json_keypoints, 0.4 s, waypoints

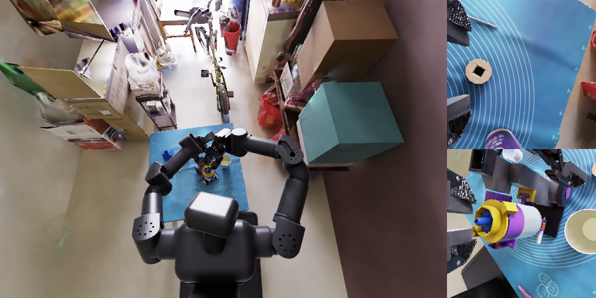R 371 47 283, -35 32 -88, -65 -76 -2, 20. L 549 68 72, 17 -32 -93, -89 -46 -1, 64. Camera 74 -34 1341, 35 0 -94, -2 -100 -1
{"right": {"points": [413.6, 8.1, 388.0, 383.9, 62.1, 283.1, 358.1, 31.8, 282.4]}, "left": {"points": [528.2, 106.0, 184.1, 511.6, 48.3, 72.0, 586.2, 87.1, 72.5]}}

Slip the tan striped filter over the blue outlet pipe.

{"right": {"points": [413.6, 8.2, 387.8, 384.3, 62.4, 282.9, 358.1, 31.7, 282.1]}, "left": {"points": [534.1, 95.1, 139.4, 516.2, 38.2, 27.1, 591.2, 77.2, 27.2]}}
